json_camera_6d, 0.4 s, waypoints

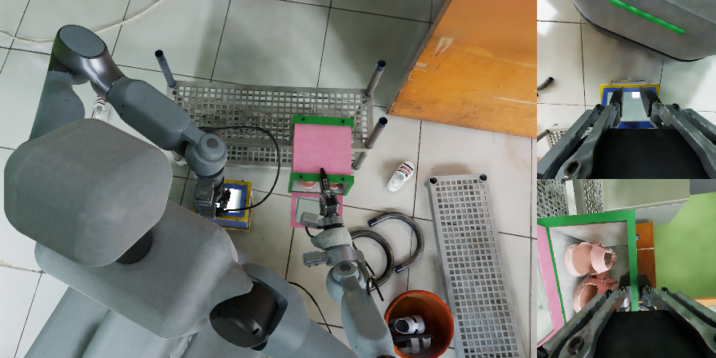R 143 -18 1192, -15 -94 32, 1 -32 -95, 11. L -150 93 1272, -3 51 86, -99 -11 4, 28. Camera 1521, 0 -29 -96
{"right": {"position": [0.143, -0.018, 1.192], "rotation": [-0.988, 0.140, -0.060, 0.012, -0.321, -0.947], "gripper": 0.011}, "left": {"position": [-0.150, 0.093, 1.272], "rotation": [-0.117, 0.853, -0.509, -0.993, -0.114, 0.037], "gripper": 0.028}}

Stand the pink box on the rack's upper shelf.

{"right": {"position": [0.159, -0.119, 1.214], "rotation": [-0.988, 0.147, -0.044, -0.001, -0.293, -0.956], "gripper": 0.000}, "left": {"position": [-0.150, 0.093, 1.272], "rotation": [-0.118, 0.853, -0.508, -0.993, -0.115, 0.038], "gripper": 0.028}}
